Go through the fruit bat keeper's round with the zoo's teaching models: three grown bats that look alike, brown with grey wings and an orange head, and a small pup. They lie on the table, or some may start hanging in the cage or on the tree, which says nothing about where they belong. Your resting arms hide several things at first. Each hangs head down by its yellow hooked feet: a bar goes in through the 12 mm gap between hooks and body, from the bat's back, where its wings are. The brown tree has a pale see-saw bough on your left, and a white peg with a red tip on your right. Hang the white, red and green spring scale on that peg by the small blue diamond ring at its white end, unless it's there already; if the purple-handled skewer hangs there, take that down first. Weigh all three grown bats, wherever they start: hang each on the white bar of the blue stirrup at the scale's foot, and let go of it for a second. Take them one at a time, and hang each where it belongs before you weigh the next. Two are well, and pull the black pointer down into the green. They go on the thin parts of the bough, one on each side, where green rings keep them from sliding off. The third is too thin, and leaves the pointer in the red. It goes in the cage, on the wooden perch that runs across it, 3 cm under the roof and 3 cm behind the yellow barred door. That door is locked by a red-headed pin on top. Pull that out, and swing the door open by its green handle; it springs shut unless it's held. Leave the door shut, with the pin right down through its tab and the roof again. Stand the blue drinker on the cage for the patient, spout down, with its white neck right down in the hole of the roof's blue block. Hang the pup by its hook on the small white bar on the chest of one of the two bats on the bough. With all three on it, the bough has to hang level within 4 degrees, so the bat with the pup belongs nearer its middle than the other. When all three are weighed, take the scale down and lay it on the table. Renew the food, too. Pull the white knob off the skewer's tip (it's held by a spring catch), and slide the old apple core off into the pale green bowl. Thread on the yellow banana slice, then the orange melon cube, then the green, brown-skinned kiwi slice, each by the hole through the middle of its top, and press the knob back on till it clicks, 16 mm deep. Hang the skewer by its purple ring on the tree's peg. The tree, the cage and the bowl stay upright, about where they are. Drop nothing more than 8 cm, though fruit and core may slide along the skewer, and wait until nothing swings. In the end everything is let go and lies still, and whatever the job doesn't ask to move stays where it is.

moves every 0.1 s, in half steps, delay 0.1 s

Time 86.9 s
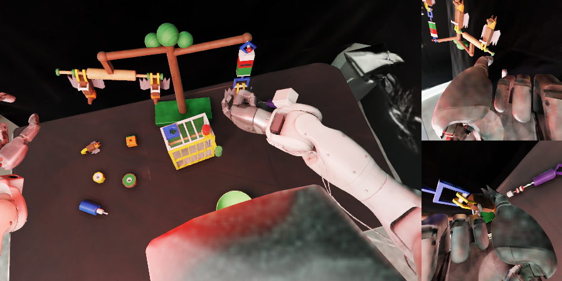C569 R520660346485531594599505514041e610639254 L401622316533538586430448549042e398596187

R509488455
R509490461
R506496479
R502500494
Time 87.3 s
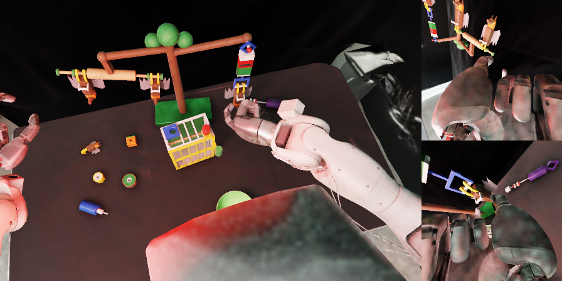C569 R521658339485531594599505514041e614638251 L401622316533538586430448549042e398596187

hold
hold
hold
hold
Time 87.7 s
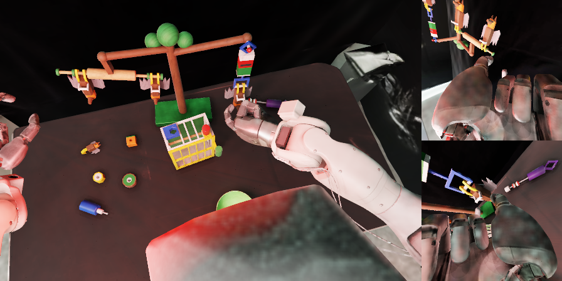C569 R521658339485532594599505514041e614638251 L401622316533538586430448549042e398596187

hold
hold
hold
hold
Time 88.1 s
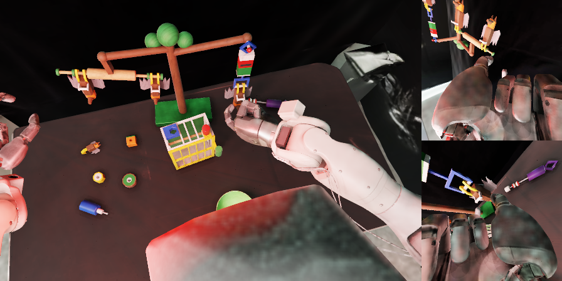C569 R521658339486532594599505514041e614638251 L401622316533538586430448549042e398596187

hold
hold
hold
hold
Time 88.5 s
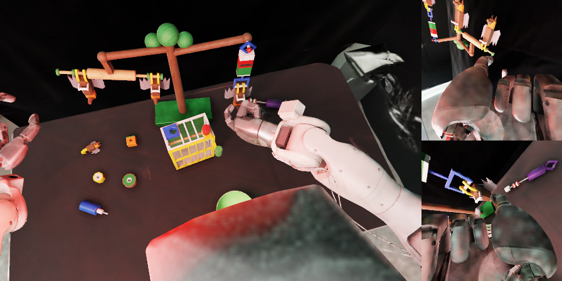C569 R521658339486532594599505514041e614638251 L401622316533538586430448549042e398596187

L524506505494506500493
L545510511487512501493
L576516517480520505500
L603520519473526507500
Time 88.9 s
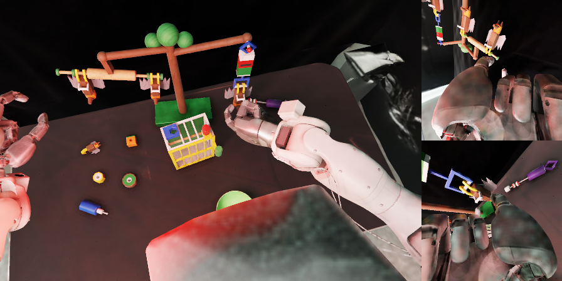C569 R521658339486532594599505514041e614638251 L410624318539547579436452560037e398597189

L616520516470530512500
L621522513469532520500
L622522510470532527500
L625520506471534529500
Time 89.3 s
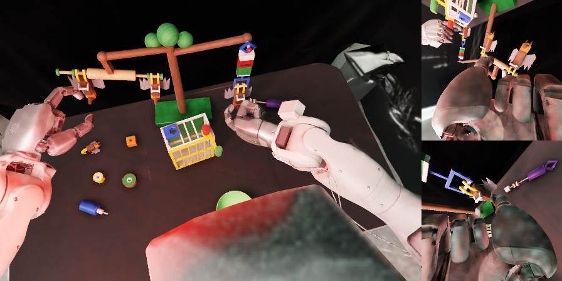C569 R521658339486532594599505514041e614638251 L436629320547569555459462583037e399599197

L626520504476536535500
L624520502476538539500
L623518499478540542500
L627518499479544544500
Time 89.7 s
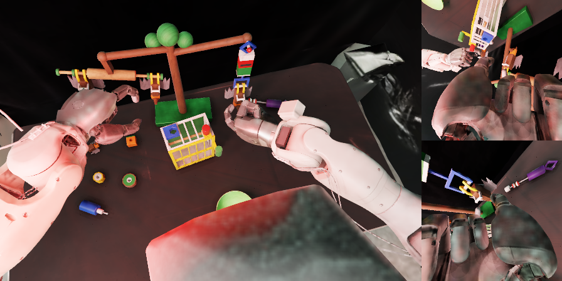C569 R521658339486532594599505514041e614638251 L463634321535590528494473596037e403600214

L628518495481544545500
L625518492481544545500
L608520493481538536500
L591522495484532529500
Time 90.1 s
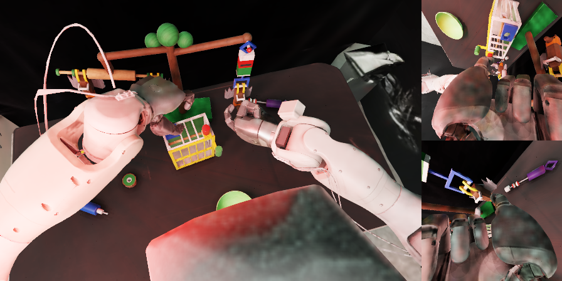C569 R521658339486532594599505514041e614638251 L490639319507600504533493594037e413598236

L557522495490520520500
L535522495495512511500
L513514497496504505500
L502504499
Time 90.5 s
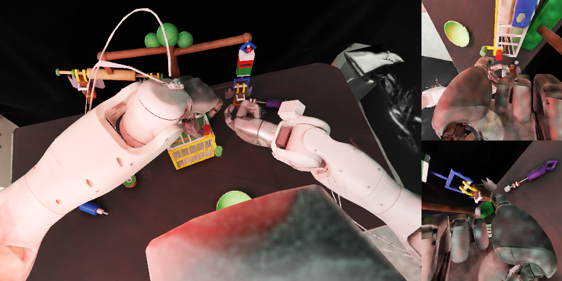C569 R521658339486532594599505514041e614638251 L496643319500600500541500591037e419596244

hold
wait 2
L500516500500502500500
L500534500502504501500
L500538500
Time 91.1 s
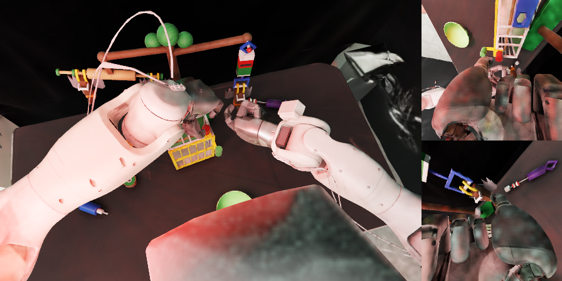C569 R521658339486532594599505514041e614638251 L496647319500600501542500591037e419597244

L500534500
L501528498
L501522498
L500512500500500500464
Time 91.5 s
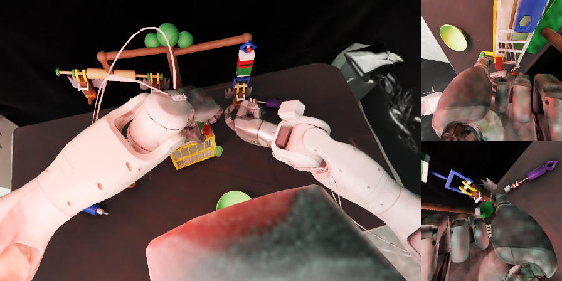C569 R521658339486532594599505514041e614638251 L496652318500600501542500591037e420599244

L501504502500500500464
L500500500500500500488
L500500500500500500488
L500500500500500500488
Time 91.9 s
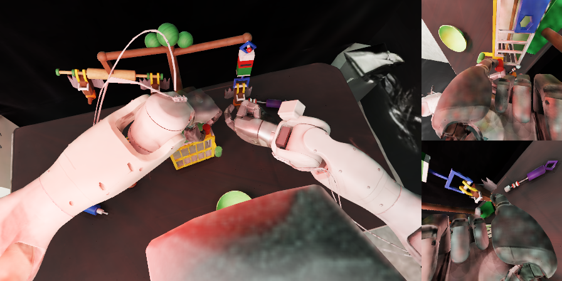C569 R521658339486532594599505514041e614638251 L496653319500600501542500591015e420599244

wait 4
L500488500
L500476500
L500462500
L500452500
L485460500
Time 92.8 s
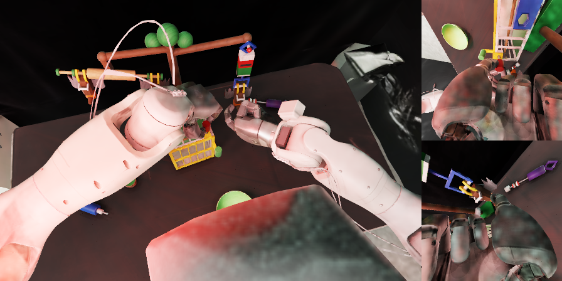C569 R521658339486532594599505514041e614638251 L496645319500600501542500591015e419596243

L471468500
L435480502
L410488503
L415502505498500499490
